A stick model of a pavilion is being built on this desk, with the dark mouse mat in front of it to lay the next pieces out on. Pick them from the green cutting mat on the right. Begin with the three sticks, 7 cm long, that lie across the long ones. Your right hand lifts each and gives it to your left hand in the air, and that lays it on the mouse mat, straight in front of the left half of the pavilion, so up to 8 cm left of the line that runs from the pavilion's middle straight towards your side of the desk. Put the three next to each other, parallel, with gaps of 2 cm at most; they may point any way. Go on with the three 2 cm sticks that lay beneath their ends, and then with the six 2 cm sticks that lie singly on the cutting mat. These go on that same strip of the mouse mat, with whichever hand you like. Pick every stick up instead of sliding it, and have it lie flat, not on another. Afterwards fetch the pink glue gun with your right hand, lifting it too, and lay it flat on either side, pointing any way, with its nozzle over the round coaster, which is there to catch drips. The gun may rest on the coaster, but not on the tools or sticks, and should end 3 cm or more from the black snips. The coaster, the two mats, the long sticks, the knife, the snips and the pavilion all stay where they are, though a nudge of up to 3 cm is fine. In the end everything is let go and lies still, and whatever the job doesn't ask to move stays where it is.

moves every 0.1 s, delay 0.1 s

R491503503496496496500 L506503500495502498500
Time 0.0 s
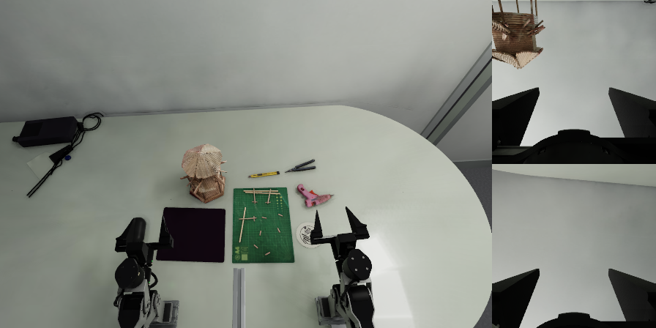C555 R565696343489500599401507489088 L423702340493500600400501493088

R484505505492493492500 L513505501491505495500
R476508507489490489460 L520506501488508493460
R472509508488488488460 L522506502486509492460
R471513509486487488460 L523508502485509492460
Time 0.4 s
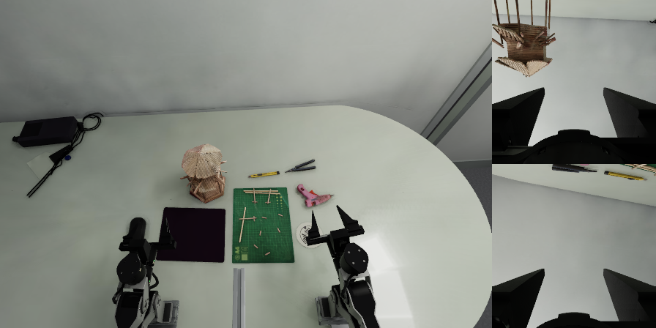C555 R559699345481510598404516479065 L427705340500513599400508499064

R471514509486487488465 L523508502485509493471
R472515509486487487477 L525509502485510493483
R472517509485487487490 L524509502485509493494
R472517509485488487500 L523509502484509493500
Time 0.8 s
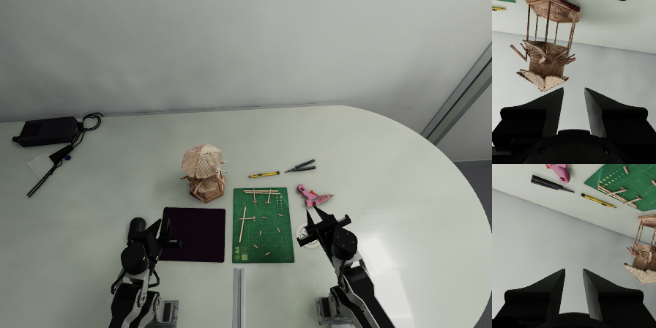C555 R550703347470527592411526463022 L434708341510528595402517506026

R472518508486488487500 L523509501484509492500
R473518508486487487500 L522509502484508492500
R474519508486487486500 L521509502485508493500
R474519508486488487500 L522510502485508493500
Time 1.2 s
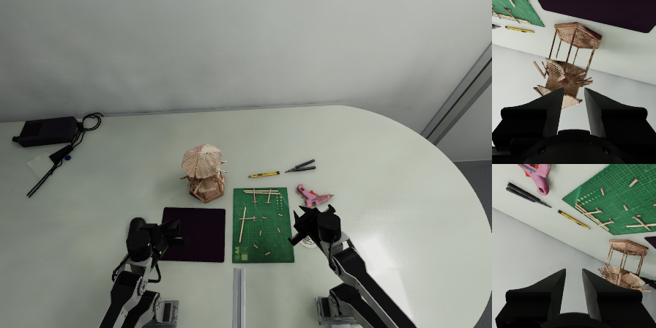C555 R539709350462550578425533443021 L443712341526545585406531512026

R474519508486488487500 L521510502484508493500
R474520508486487487500 L522510502484508493500
R474520508486487487500 L521509503484507492500
R475521508487488487500 L521510502484508492500
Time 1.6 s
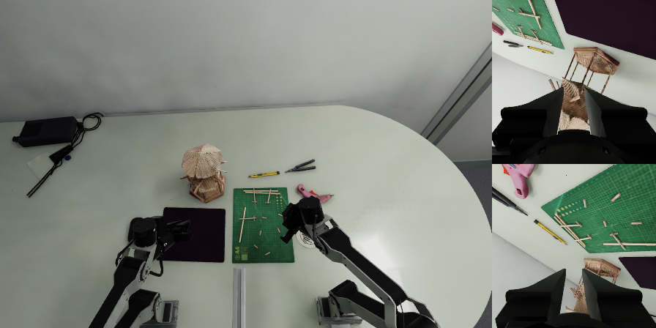C555 R530716352462569562442534426021 L451715342540557572411543515026

R475521508487488487500 L520510502484508493500
R475521507486487487500 L519510503483507493500
R475521507486487487500 L520510503483506493500
R476522508487488487500 L520511503484506493500
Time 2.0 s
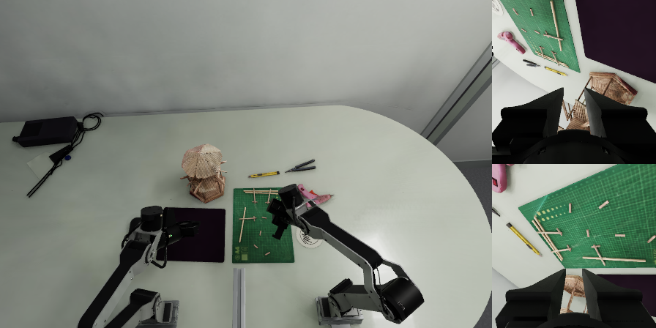C555 R522723354467584543460529413021 L459718342554564555418555515026

R476522508487488487500 L521511502484507493500
R476523508487487487500 L521511502484508492500
R476523508487487487500 L521511502484508492500
R477525508487488487500 L520512502483507493500
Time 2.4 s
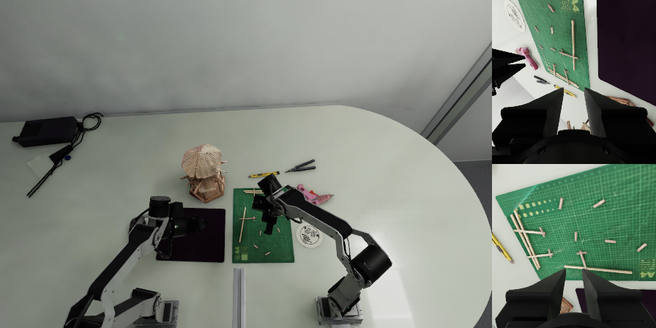C555 R514729355477594524479519404021 L467721342565566536426567511026

R477525508487488487500 L520513502483507493500
R479525507488488488500 L519512502485507494500
R482523507490490489500 L516512501486506495500
R486520505492492491500 L513509500489505495500
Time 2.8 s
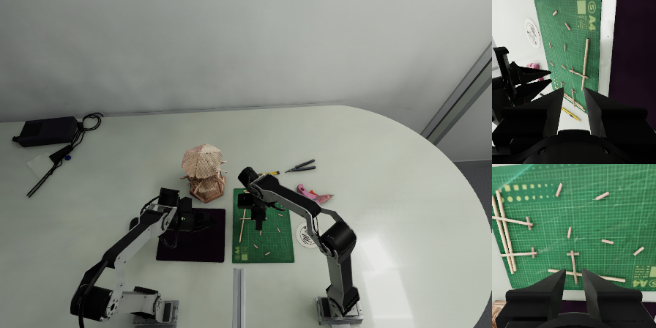C555 R506737357490599506496506400021 L474724342574565517434575504026

R489517504495495495500 L510507501492504496500
R493515503497497497500 L507505501495503498500
R495512503498497498500 L506503501496503498500
R496510502498497498500 L506501501497502498500
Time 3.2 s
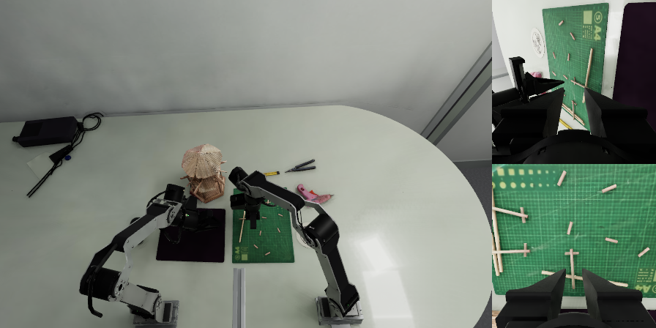C555 R503742358497600499502499400021 L477727342578563508437578500026

R496509502499498498500 L505502501497502498500
R496509502 L505501501497502498500
R496508502499498498500 L505501501497502498500
R497506502 L504500501498501498500
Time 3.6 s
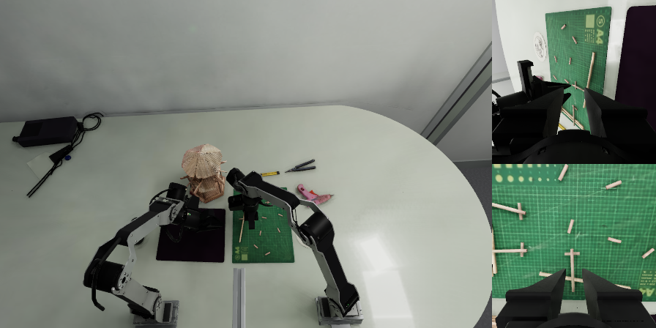C555 R501745358499600497504497400021 L478728342579561504439579498026

R498504502 L503500501
R500502501 L502499501
L502498501
L502498500
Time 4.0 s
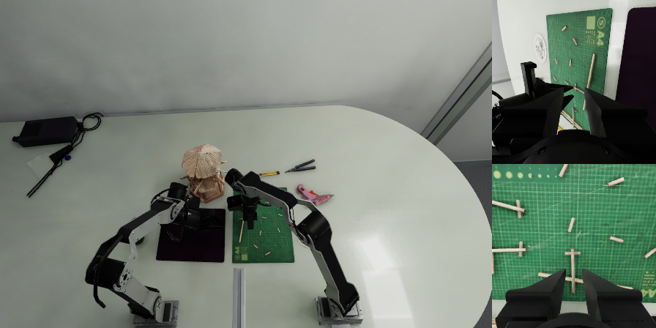C555 R501746358499600497504497400021 L478729342579561502439579497026

L502498501
L501498501
L501499501
hold
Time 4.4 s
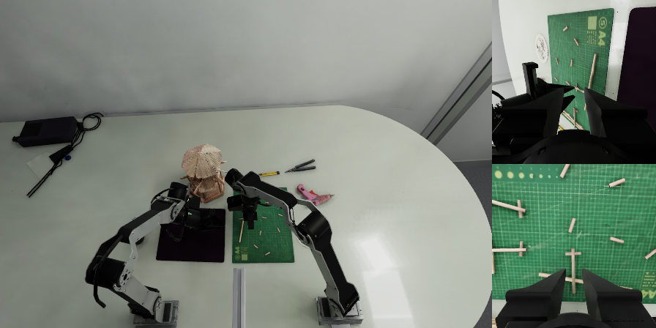C555 R501746359500600497505497400021 L479728342580560502440580497026

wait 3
R499505500
R499510500
R499515499
R500517499
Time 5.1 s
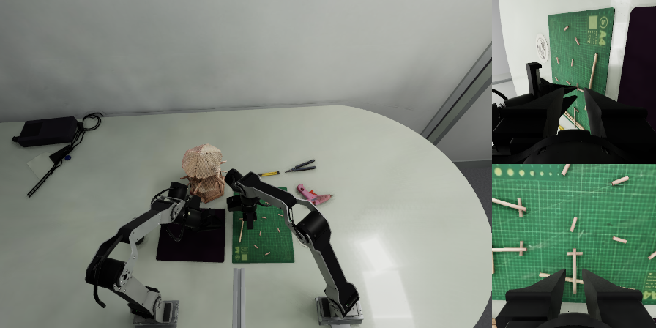C555 R500748359499600498505498400021 L479728342580560502440580498026

R501515498
R501511498
R501506499499500500480
R500503499500500500480
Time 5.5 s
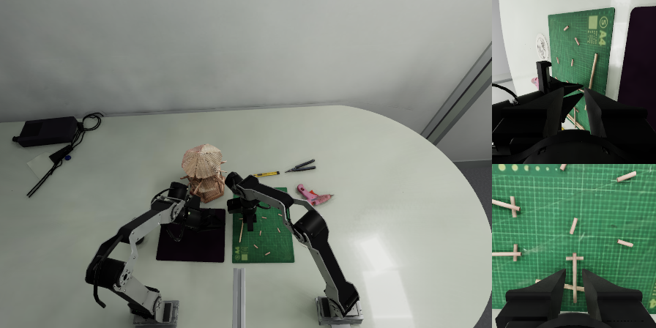C555 R500752359500600497505497400021 L479728342580560502440580498026

R500501499500500500492
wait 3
R500495499
R500489499
R499484499497507503498
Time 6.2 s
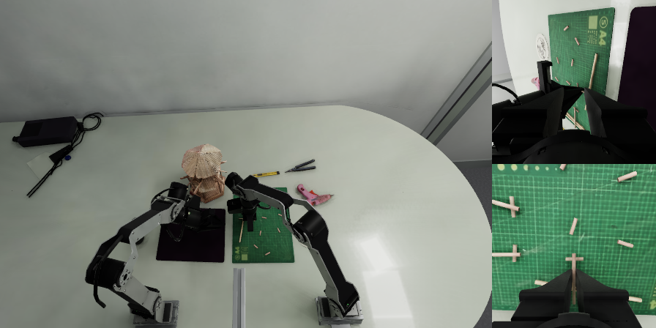C555 R500752359500600497506497400003 L479728342580560502440580498026

R498481499495513506498
R497481499494517507498
R499482499494519507498
R498484496493519508498
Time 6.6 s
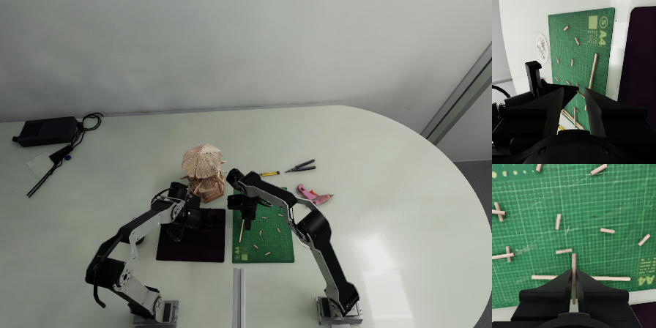C555 R499747356493599490489489401003 L479728342580560502440580498026

R497485495493519508498
R497487493493519508498
R497489491493519507498
R496490490493519507498
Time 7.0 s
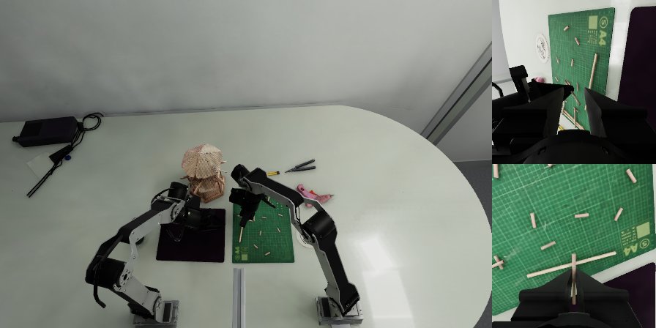C555 R497742354479596483466476409003 L479728342580560502440580498026

R495490491493518508498
R495491490493518508498
R496492490493519508498
R495492489493519508498
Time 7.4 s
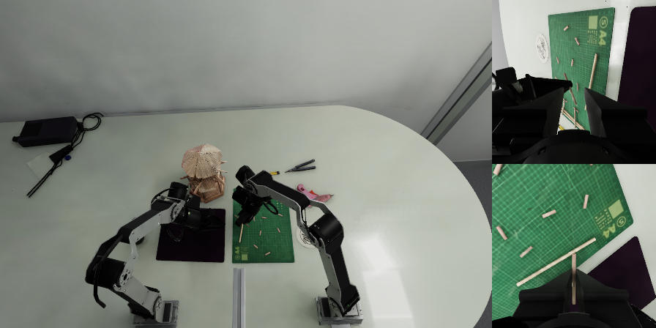C555 R494739349465592480447463424003 L479728342580560502440580498026

R495492489494518508498
R495492489494518508498
R494493488493518508498
R493493488493518508498
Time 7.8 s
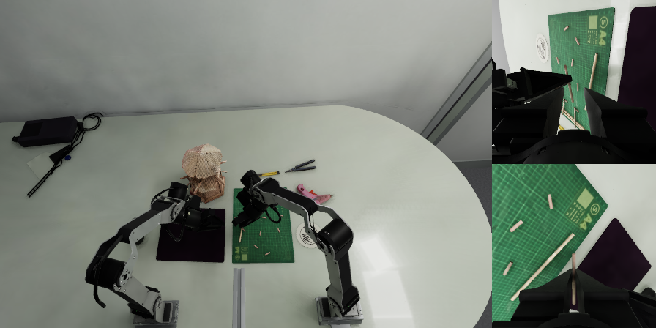C555 R492737345451585482434450444003 L479728342580560502440580498026

R493494488493518508498
R492494487493517508498
R492494487493517508498
R491494487493517508498 L506503500
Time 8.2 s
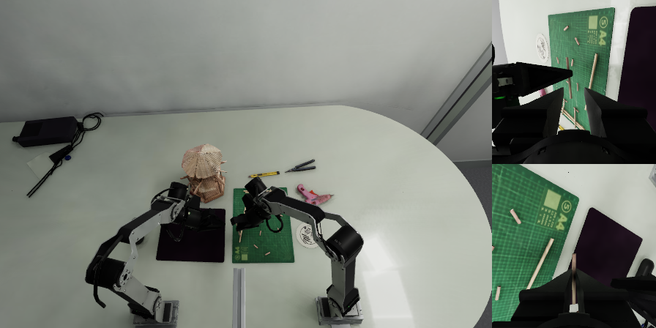C555 R489736342439578488427438469003 L479728342580560502440580498026

R490495487494517508498 L513507500
R494496491497509505498 L510506499
R495497493497506503498 L509509496
R494497497497508504498 L509509498
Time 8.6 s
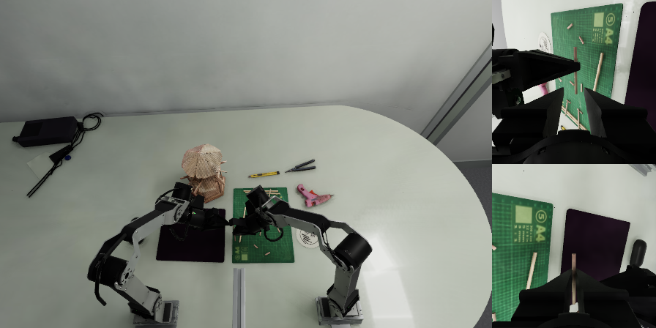C555 R486735338431573494428431487003 L482728343581559503441581498026

R493498497497508504498 L510509497
R495499496497507503498 L508508497
R497499497498505502498 L505507497
R498499498 L505507498
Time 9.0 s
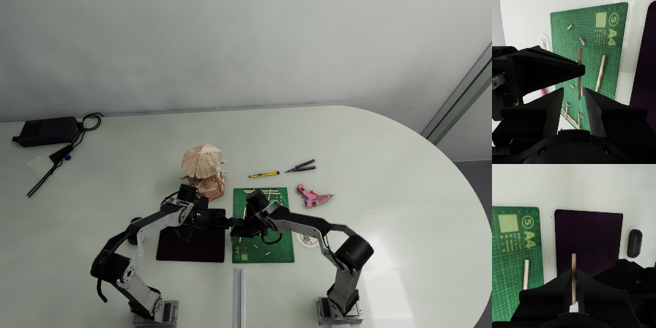C555 R484734337428569498431428498003 L486731343581559503441581498026

L505507499
L506507499
L505506499
L502505498
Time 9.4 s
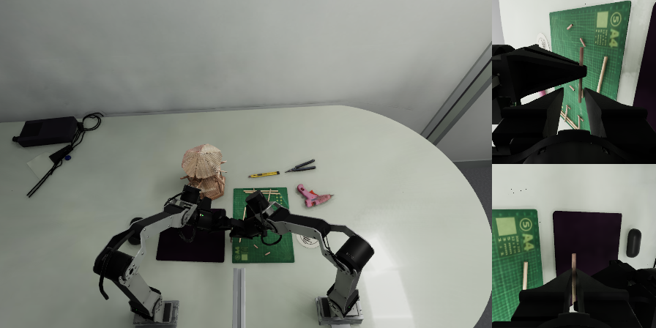C555 R484734337427569499431427500003 L488732343581559503441581498026

L500503499
L499503499
L499502500
L499502500
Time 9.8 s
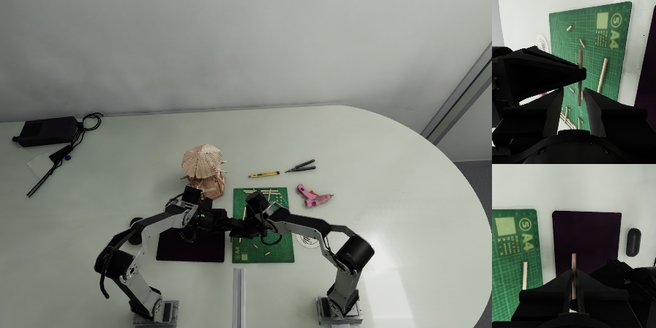C555 R484734337427569499431427500003 L489733343581559502441581498026

hold
hold
hold
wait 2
L500500500500500500474
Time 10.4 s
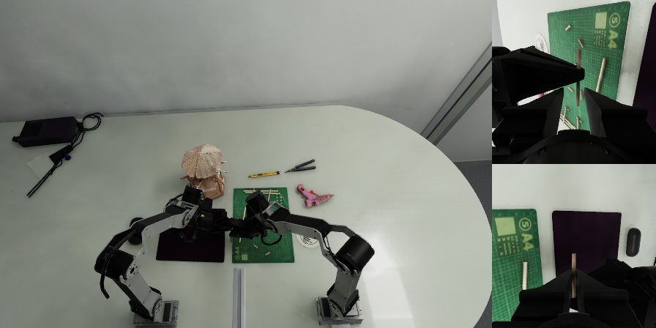C555 R484734337427569499431427500003 L488733343580560503440580498026

L500500500500500500474
L500500500500500500488
L502497499
L502497500
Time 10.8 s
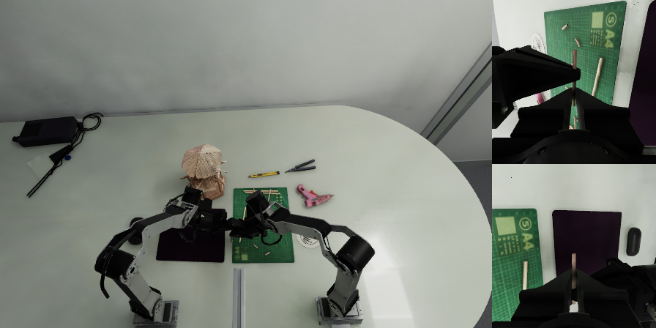C555 R484734337427569499431427500003 L488734343579561503439579497003

L501498500
R500499500500500500519 L501498499
R500499501500500500519 L501498499
R500500501500500500513
L499501501
L499502501
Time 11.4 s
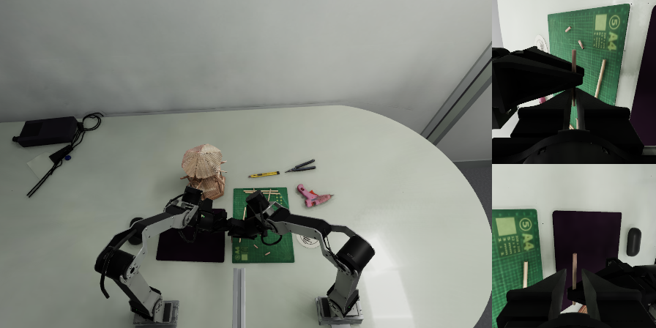C555 R484734337427569499431427500020 L488734342580560502440580497003

hold
hold
R508495503 L490501501500500504497
R515489506 L480502500500500508497
R521488516501500493500 L470502500500500513497
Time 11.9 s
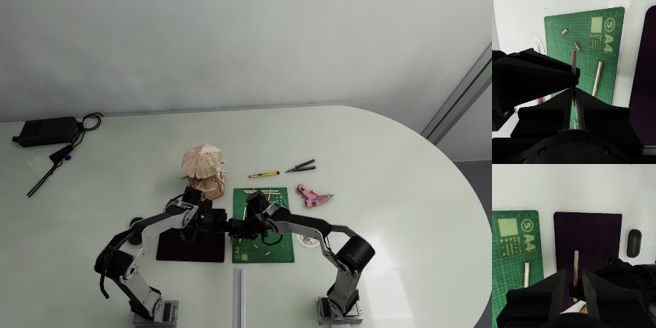C555 R484734336428569498431428500020 L488734342579561501439579498003

R523489526501500488500 L464501502501499517497
R519493534501501487500 L462501502502498519497
R518499536501501487500 L462501501502498519497
R516506535500501486500 L462501499501499519497
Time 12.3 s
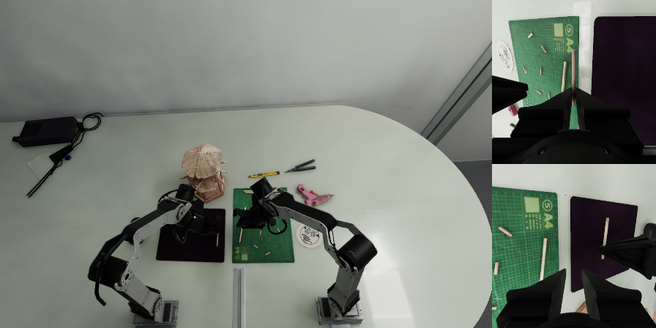C555 R493731345439579498421439498020 L474737340560580500420560498003

R515508534500501485500 L463502499501499519497
R513510534500500485500 L463504499501499519497
R512511534499500485500 L463506497501500519497
R512512534499500485500 L464509496501500520497
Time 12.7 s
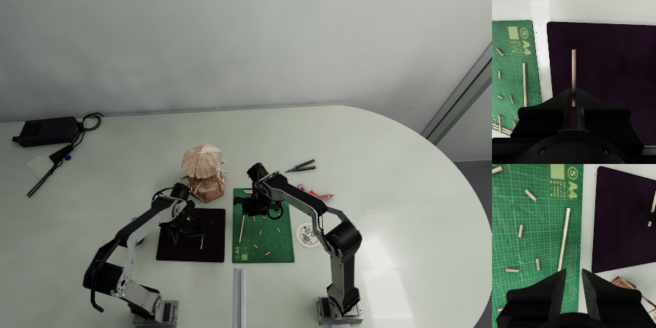C555 R498733357456590499410456497020 L459740338536593500407536498003

R511514534500499486500 L465511496501500520497
R511515533500499486500 L470517495500500519497
R511516532499500485500 L474524493499500519497
R506512520499500491500 L486518494498500512497
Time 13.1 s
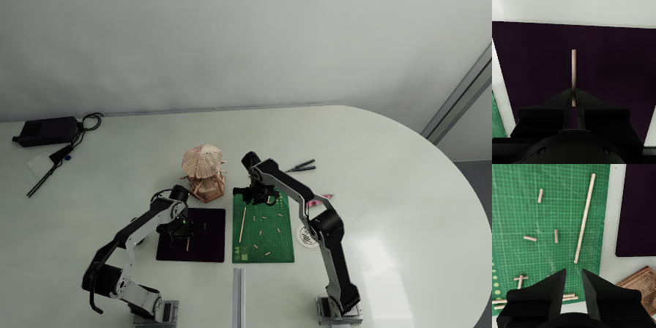C555 R502738370475597500403475496020 L446744338509600503400509498003

R504512517499500493500 L496517494498501505497
R507512517499499491500 L499517498
R506512519500499491500 L498518497
R504510512500500494500 L497513496
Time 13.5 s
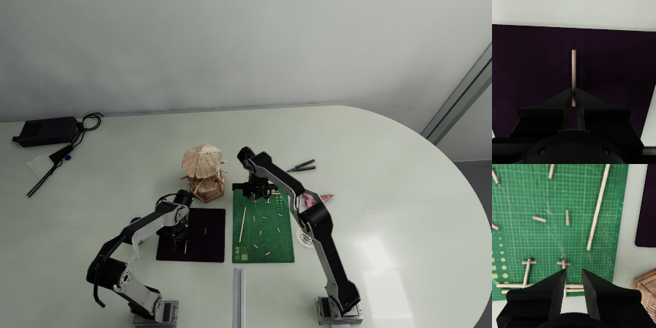C555 R504741377486599500401486495020 L444750337502600503400502498003

R503510508499500496500 L497507496
R503508506499500496500 L498503498
R503508506500500496500 L498502499
R503508505500499497500 L498502499
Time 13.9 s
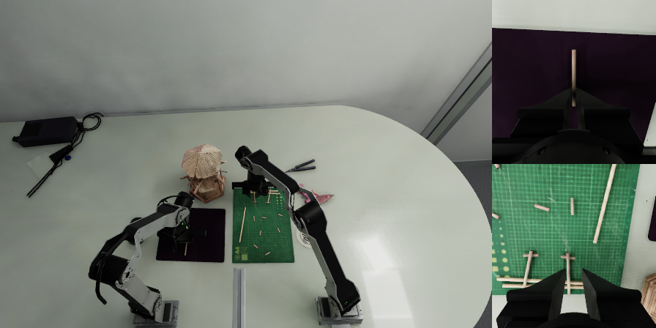C555 R504745380492600500400492495020 L444752336501600502400501498003

R503507504500499497500 L498502499
R503507504500500497500 L499501499
R503507504499500497500
R502505503
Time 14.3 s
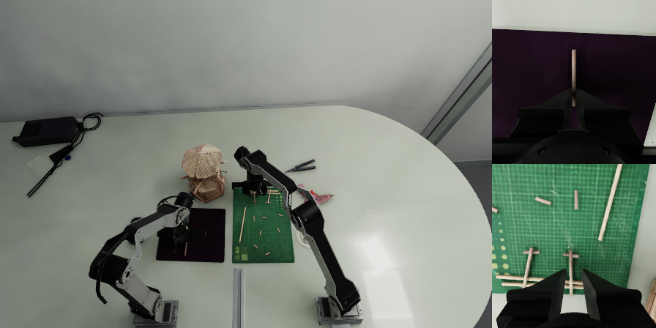C555 R505747382495600500400495495020 L444752336501600502400501498003

R502503502
R502501501
R502499500
R502499501
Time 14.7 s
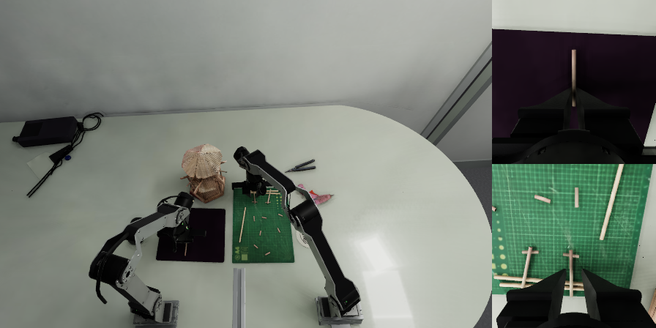C555 R505749382496600500400496495020 L444752336501600502400501498003

R502499500
hold
hold
hold
R501506500 L500500500500500501514
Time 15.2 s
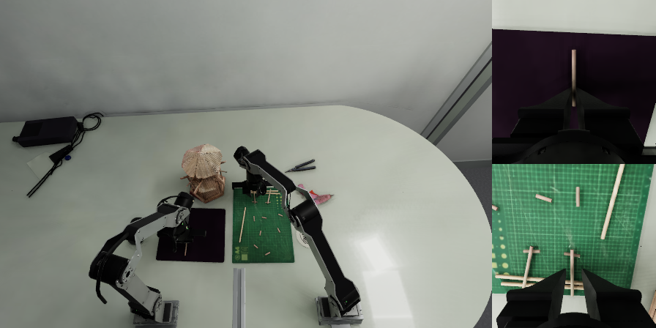C555 R505749382497600500400497495020 L444752336501600502400501498003

R501513501 L500500500500500501509
R501513501 L501500500500500500505
R501512500
R501507499500500499481
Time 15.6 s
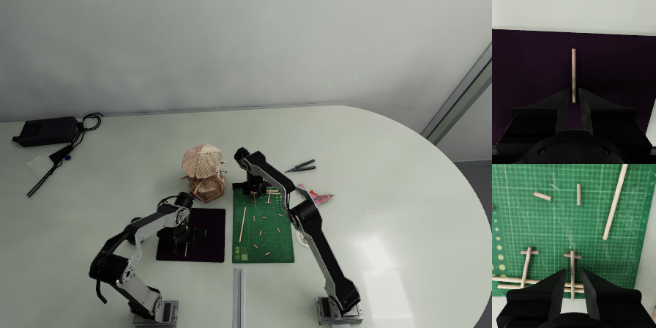C555 R505751383497600500400497495020 L443753336500600502400500498012

R500504500501500499481
R499502500500500500492
R499502500
R499502500
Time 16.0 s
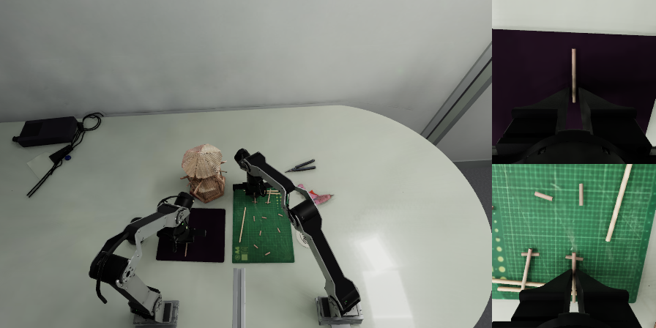C555 R506752383497600500400497495003 L443753336500600502400500498012

R499502499
R499496499 L500496500
R499489500 L500491500
R497480494500500504498 L503482501500500497500
R493473490501500509498 L508473504501500494500
R490471480501501513498 L515469507501499487500
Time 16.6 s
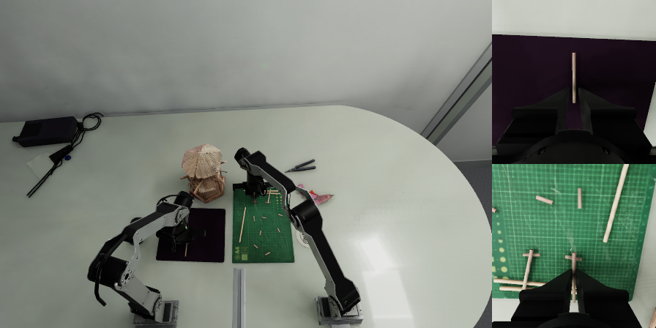C555 R506750382496600499400496495003 L443750335500600499400500498012

R488473473502501515498 L519469508502499481500
R488478467501501516498 L521471509502499479514
R487480464501501516498 L521474508501499479514
R486483463501501515498 L523477509501499479508
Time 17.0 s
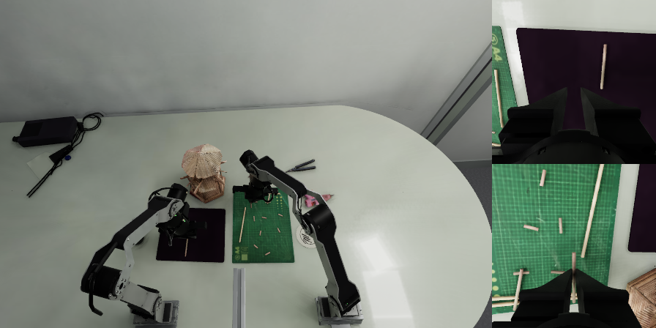C555 R501742372475597499403475497003 L453739337527596499404527498021

R485485462501501515498 L524479508501499479500
R484487462501500516498 L526482508501499479500
R484488461500500516498 L528484509501499479500
R484489461500500516498 L529489508501499479500
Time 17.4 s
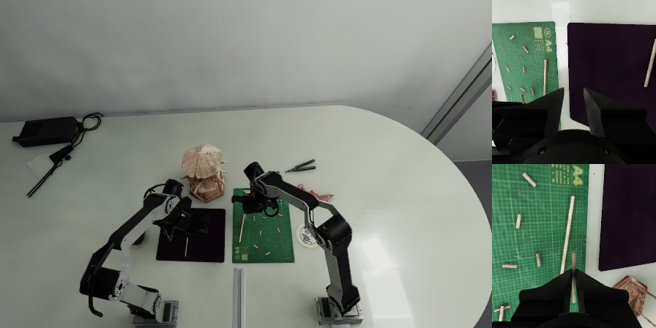C555 R496738358455589499411455498003 L464731339554584500416554498025

R484490461501500516498 L530493506500499479500
R483491462501500515498 L530501503499500481500
R484492465500500513498 L527507500498500484500
R488494475500499510498 L520508498498501490500
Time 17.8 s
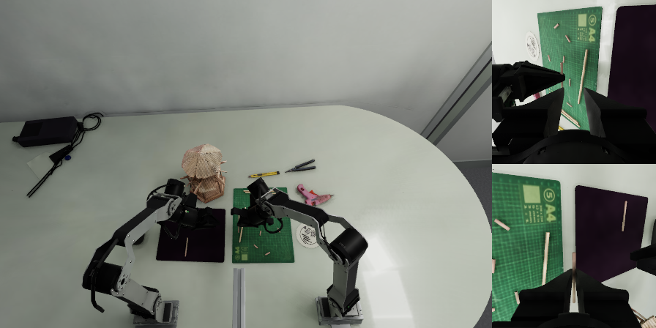C555 R490736345437578500422437500003 L476727343576565504435576498025

R490495482500499507498 L516511496499501496500
R490496488500500506498 L515511498
R490496489500500506498 L515510496
R492497490500500505498 L513509496
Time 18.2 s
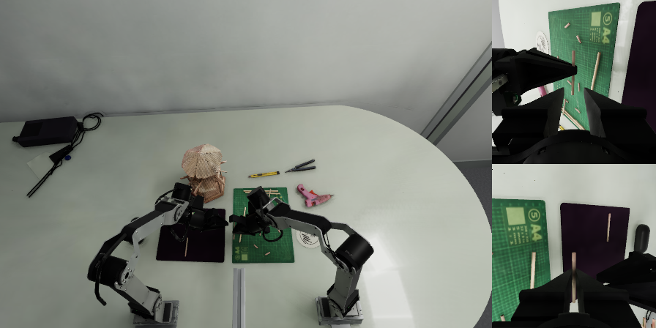C555 R486735340431572500428431500003 L482729343580560504440580498025

R494498492500499503498 L509507497
R497498495 L507507498
R498497498 L506506499
R499498498 L506507499
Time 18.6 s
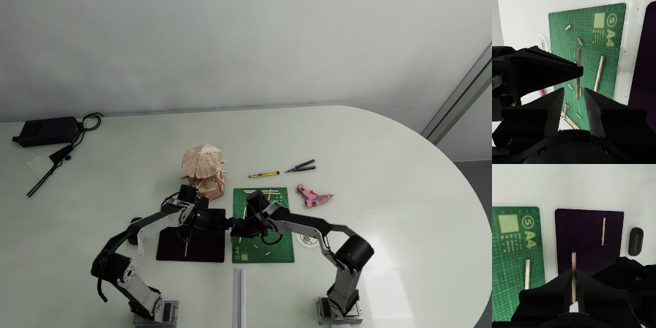C555 R485735337428570499430428500003 L486732343580560503440580498025

R499498498 L506507499
R499498499 L506507498
R499498499 L503505498
L501503499
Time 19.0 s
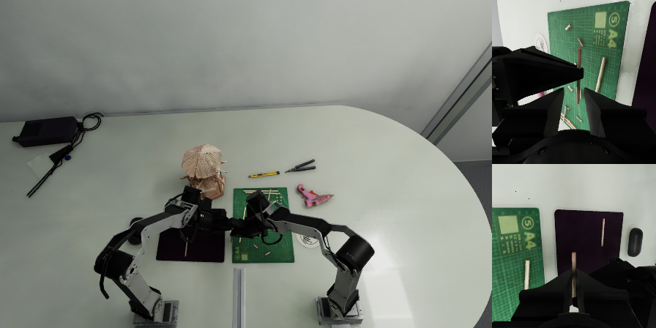C555 R484734337428569499431428500003 L488733343580560503440580498025

hold
hold
hold
hold
L500500500500500500474
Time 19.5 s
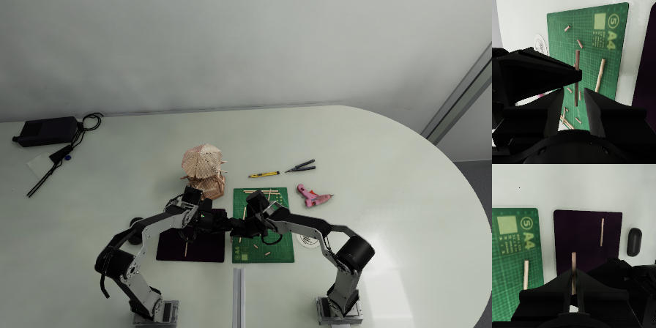C555 R484734337428569499431428500003 L488734343580560502440580498025

L500500500500500500474
L500500500500500500488
hold
hold
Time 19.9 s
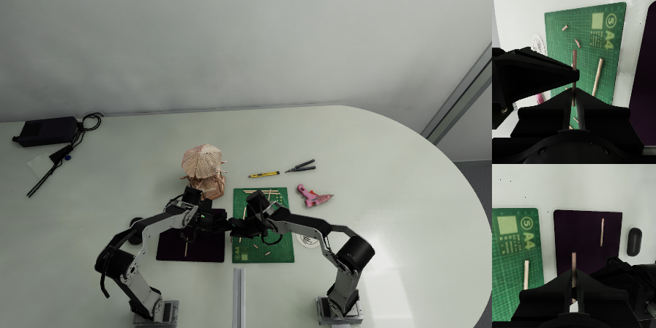C555 R484734337428569499431428500003 L488735343579561503439579497003

hold
R500500500500500500519
R500500500500500500519
R500500501500500500513
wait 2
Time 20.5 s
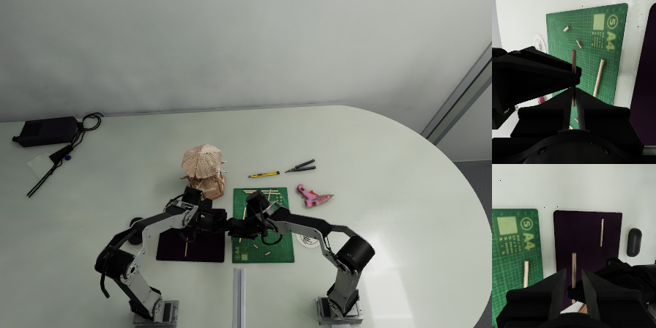C555 R484734337428569499431428500020 L488734342580560502440580497003

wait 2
R509494503 L490501500500500504497
R518488506500501499500 L481502499500500508497
R527488517500503493500 L472502500501499514497
R530491525499505489500 L466500502502499518497
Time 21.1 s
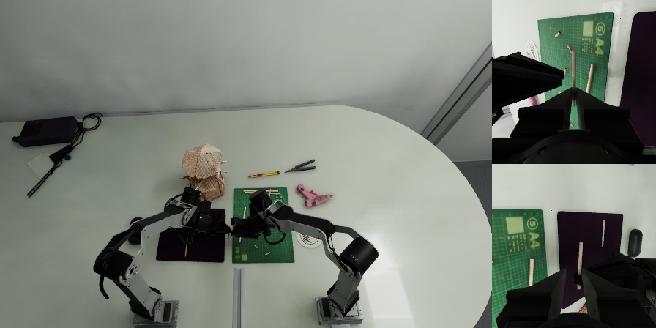C555 R488733337430571498429429500020 L484736340575567500433575497003

R528495532499506487500 L465500501502499519497
R527499534499506486500 L465500501502499519497
R526505534499505485500 L465501500501499519497
R525507534498505485500 L466502499501499519497
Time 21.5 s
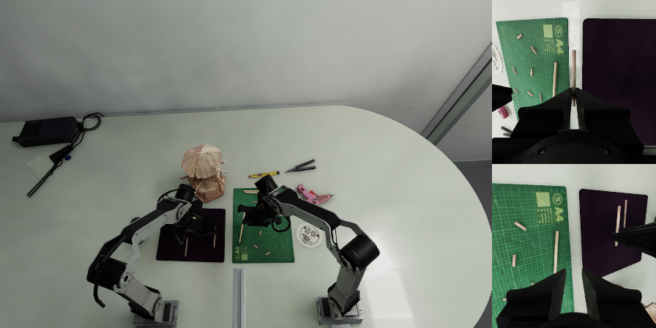C555 R498731348443582501418443505020 L471738339554584500416554498003

R524510534498505486500 L466504498502499519497
R523511534498505486500 L466505497501500519497
R523513533497505485500 L467508496501500519497
R522514533497505485500 L468511496501500519497
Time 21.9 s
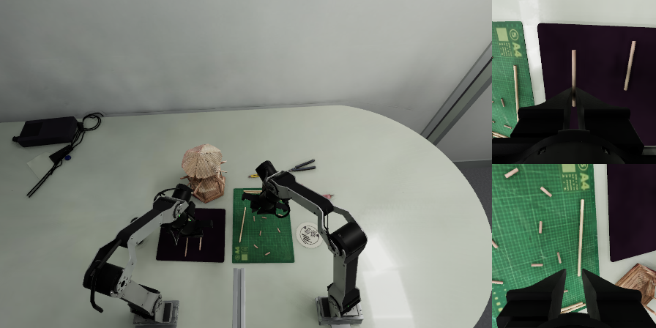C555 R506734358458591502410458510020 L459740338532595501405532498003

R522515533498505485500 L473517496500500520497
R522517532498504486500 L477523494499500520497
R513512520498502491500 L489518494498501512497
R512512518498503492500 L496517494498501505497
